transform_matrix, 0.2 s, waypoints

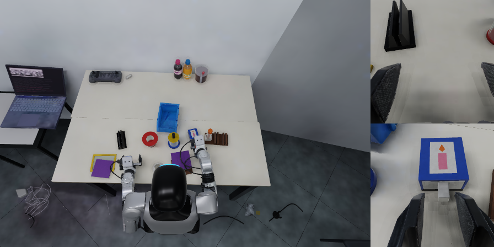R 370 -121 30, 78 22 -58, 26 -97 -2, 32. L 277 238 35, 92 10 -37, 10 -100 -2, 83. Camera -102 -35 1129, 48 -2 -88, 0 -100 2
right matrix: 0.565 0.259 0.783 0.370 0.133 -0.966 0.223 -0.121 0.814 -0.022 -0.580 0.030; gripper: 0.032
left matrix: 0.371 0.096 0.924 0.277 0.015 -0.995 0.098 0.238 0.929 -0.023 -0.370 0.035; gripper: 0.083

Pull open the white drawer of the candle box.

right matrix: 0.567 0.251 0.784 0.383 0.137 -0.968 0.211 -0.121 0.812 -0.013 -0.584 0.018; gripper: 0.000
